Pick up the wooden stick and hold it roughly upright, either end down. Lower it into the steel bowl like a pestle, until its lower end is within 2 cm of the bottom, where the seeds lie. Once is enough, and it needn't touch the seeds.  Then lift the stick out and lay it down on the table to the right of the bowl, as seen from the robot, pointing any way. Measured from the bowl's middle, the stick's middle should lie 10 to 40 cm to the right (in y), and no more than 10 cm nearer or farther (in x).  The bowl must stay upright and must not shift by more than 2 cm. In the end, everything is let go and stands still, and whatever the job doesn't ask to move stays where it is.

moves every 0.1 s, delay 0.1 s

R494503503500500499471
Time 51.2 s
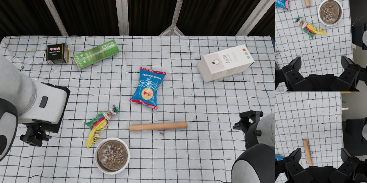C569 R566637262498600500489500401085e552552145 L444635278500600500484500401085e427552160

R487507507500500499471
R470517515500498494474
R460524521500497489484
R451531525500497486494
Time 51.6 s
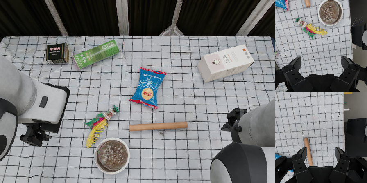C569 R552644268509600501493501400055e551549154 L444635278500600500484500401085e427552160

R452533526499497486500
R454535527499497486500
R453536527500497486500
R456539525500497486500
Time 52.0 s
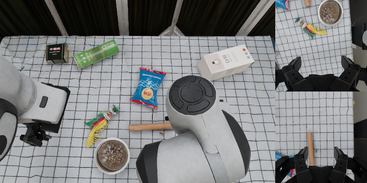C569 R534658277527596501498501400056e548546174 L444635278500600500484500401085e427552160

R459542525500497486500
R464548525500497485500
R469551523500497483500
R481547518500497485500
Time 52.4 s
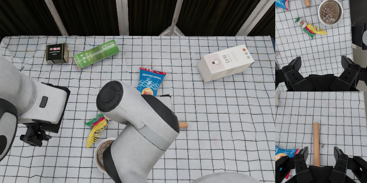C569 R518678285547588502504500400056e545550204 L444635278500600500484500401085e427552160

R490542514500497488500
R501525508501498493500
R502517504
R501505502
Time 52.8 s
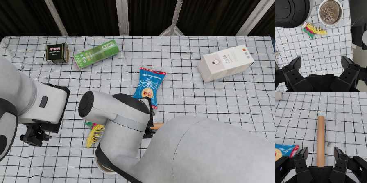C569 R516691289557582504507500400056e544558223 L444635278500600500484500401085e427552160

R501502501
hold
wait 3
R501507501
R503513501
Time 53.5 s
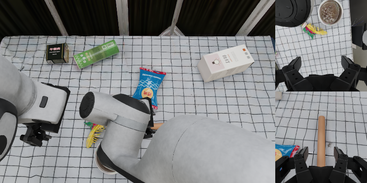C569 R517692289557582504507500400056e544559225 L444635278500600500484500401085e427552160

R507525501
R509531501
R508530501
R506524501
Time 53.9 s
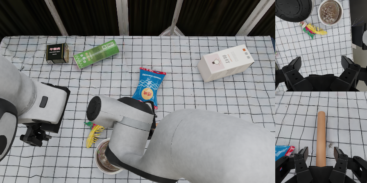C569 R520703289557582504507500400056e544563230 L444635278500600500484500401085e427552160

R503513502
R502508501
R501503501
hold
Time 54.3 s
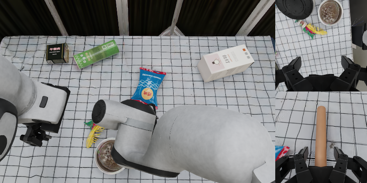C569 R521707289557582504507500400056e543566233 L444635278500600500484500401085e427552160

hold
hold
R500500501500500500460
R500500501500500500460
R500500500500500500460
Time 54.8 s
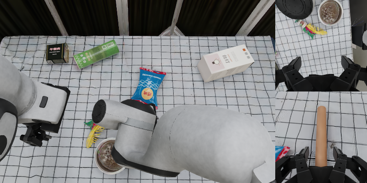C569 R521707289557582504507500400043e543566233 L444635278500600500484500401085e427552160

R499500500500500500460
R500500500500500500467
R500501500500501500475
R501493500500501500475
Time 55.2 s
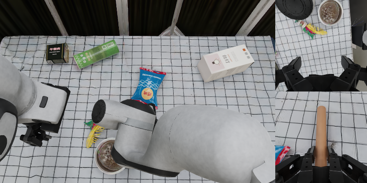C569 R521707289557582504507500400025e543565232 L444635278500600500484500401085e427552160

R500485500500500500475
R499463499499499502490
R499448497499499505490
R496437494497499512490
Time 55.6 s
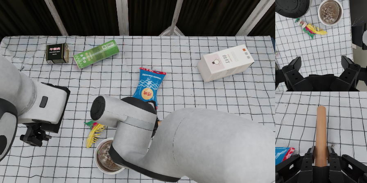C569 R521695290554584504507500400025e545559223 L444635278500600500484500401085e427552160

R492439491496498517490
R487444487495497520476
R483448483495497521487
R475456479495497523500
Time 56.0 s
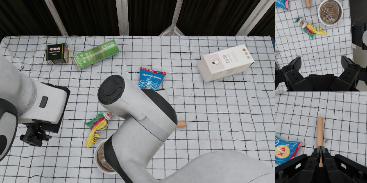C569 R515671286529596500512497401001e547548202 L444635278500600500484500401085e427552160

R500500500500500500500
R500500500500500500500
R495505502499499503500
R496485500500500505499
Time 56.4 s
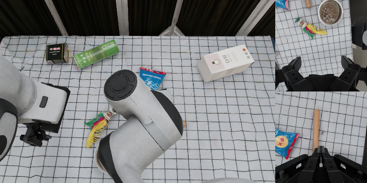C569 R511667285519598499513496401001e546546194 L444635278500600500484500401085e427552160

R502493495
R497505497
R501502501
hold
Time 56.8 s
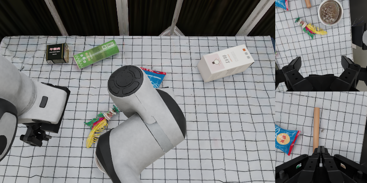C569 R512666284520598499513496401001e546546192 L444635278500600500484500401085e427552160

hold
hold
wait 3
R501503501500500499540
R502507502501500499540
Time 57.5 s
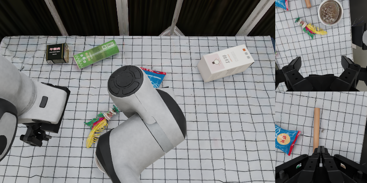C569 R512666284521598499513496401004e546546193 L444635278500600500484500401085e427552160

R503520506502500495540
R504532510503501492540
R503543511503501490533
R504544512503501490524
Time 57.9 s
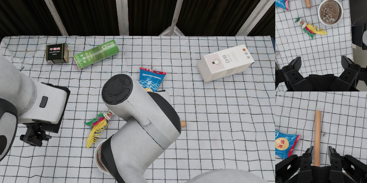C569 R514678286531595501512498401041e547549203 L444635278500600500484500401085e427552160

R504538510503501491515
R504532507503501492505
R503520505502500495500
R501513503
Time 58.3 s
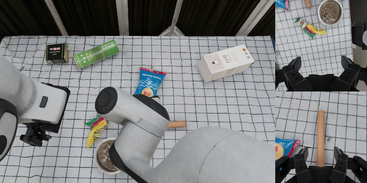C569 R516691288542591504511500401055e548554217 L444635278500600500484500401085e427552160

R500504503
R500502502
hold
hold
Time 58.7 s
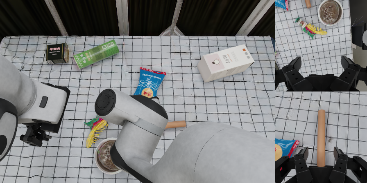C569 R516692289542591504511500401055e547555219 L444635278500600500484500401085e427552160

hold
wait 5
R501506501
R503512501
R505524501
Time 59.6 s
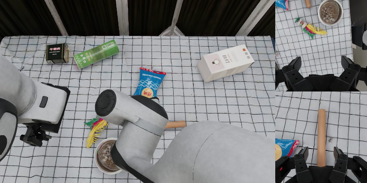C569 R517695289542591504511500401055e547557222 L444635278500600500484500401085e427552160

R506530501
R505529501
R505523502
R503512502
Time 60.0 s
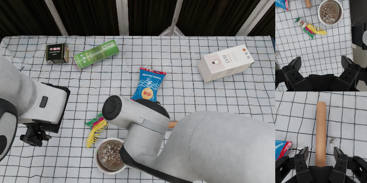C569 R519706289542591504511500401055e548561228 L444635278500600500484500401085e427552160

R502507501
R500502501
hold
hold
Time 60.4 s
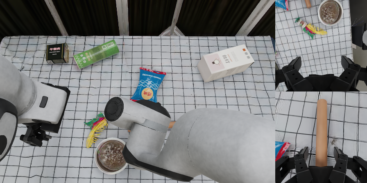C569 R520708289542591505511500401055e548562230 L444635278500600500484500401085e427552160

hold
hold
R500500500500500500460
R500500500500500500460
R500500500500500500460
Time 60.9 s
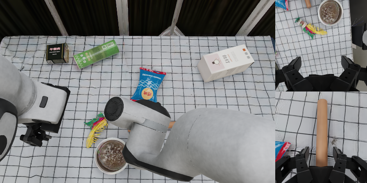C569 R519708289542591505511500401042e548562230 L444635278500600500484500401085e427552160

R500500500500500500460
R500500500500500500467
R500500499500500500475
R500500499500500500475
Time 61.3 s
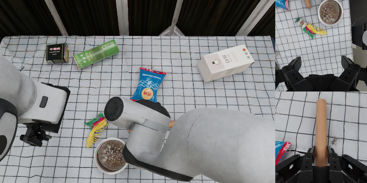C569 R519708289542591505511500401025e548562230 L444635278500600500484500401085e427552160

R500500499500500500475
R500492499
R500484499
R499462499500500503490
R499447498499500505490
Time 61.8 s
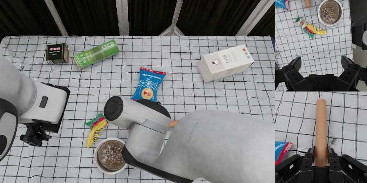C569 R519702289540591505511500401025e548558223 L444635278500600500484500401085e427552160

R497440495497498511490
R493443491495497515490
R489450489495497518490
R486453488495497518490
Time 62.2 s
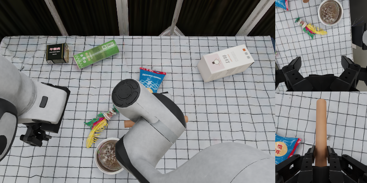C569 R516678288522598501514498401025e548548202 L444635278500600500484500401085e427552160

R478458483495497520490
R475459480494497521490
R471465477494496523490
R468470475494496524490
